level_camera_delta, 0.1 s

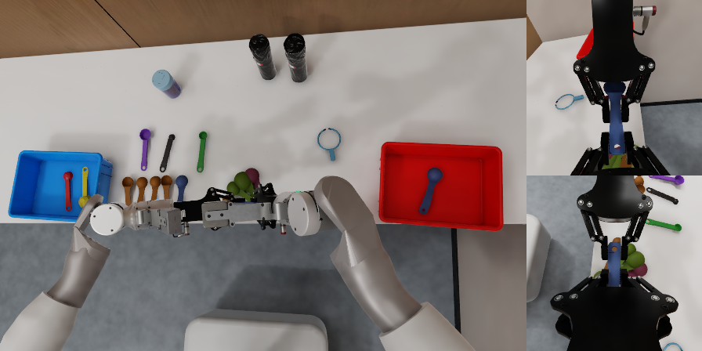R -140 733 72, -53 84 13, -7 -19 98, 15. L -174 741 72, 94 33 11, 5 18 -98, 18. Camera 861, -16 97 18, 99 17 0

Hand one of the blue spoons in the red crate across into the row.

R500500500500500500521 L501500500500500500482
